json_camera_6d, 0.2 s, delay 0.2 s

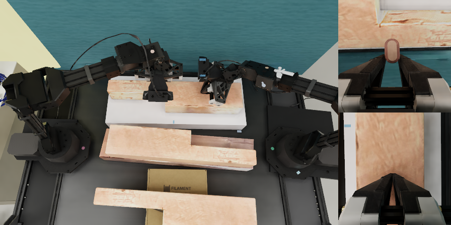R 126 -79 843, -50 27 83, 4 -94 33, 0. L -36 -116 794, -4 22 97, -100 -2 -4, 18. Camera 915, 0 -35 -94
{"right": {"position": [0.126, -0.079, 0.843], "rotation": [-0.866, -0.196, -0.459, 0.039, -0.943, 0.329], "gripper": 0.000}, "left": {"position": [-0.036, -0.116, 0.794], "rotation": [-0.011, 0.975, -0.224, -0.999, -0.019, -0.037], "gripper": 0.018}}

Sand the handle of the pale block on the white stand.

{"right": {"position": [0.128, -0.071, 0.857], "rotation": [-0.887, -0.188, -0.423, 0.035, -0.938, 0.344], "gripper": 0.000}, "left": {"position": [-0.114, -0.117, 0.783], "rotation": [-0.006, 0.968, -0.250, -1.000, -0.008, -0.006], "gripper": 0.000}}
